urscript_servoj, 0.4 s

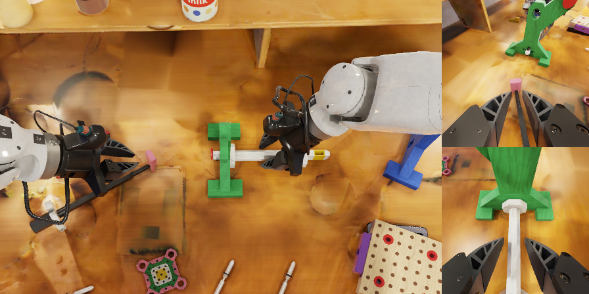R joints 16 -62 -59 -90 74 3 29, 419 -70 30, 0 49 -87, 100 -1 0, 39. L joints -33 -33 77 -102 -74 -9 -26, 399 202 71, 25 -64 -73, -93 -38 2, 29. Camera 94 39 784, 42 -1 -91, -4 -100 0
servoj([0.2830, -1.0880, -1.0252, -1.5628, 1.2860, 0.0485, 0.5007]) # right
rq_move(144) # right
servoj([-0.5797, -0.5728, 1.3400, -1.7791, -1.2935, -0.1548, -0.4560]) # left
rq_move(172) # left

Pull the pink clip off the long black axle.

rq_move(140) # right
servoj([-0.7697, -0.4844, 1.5678, -1.9130, -1.2839, -0.0718, -0.3193]) # left
rq_move(174) # left
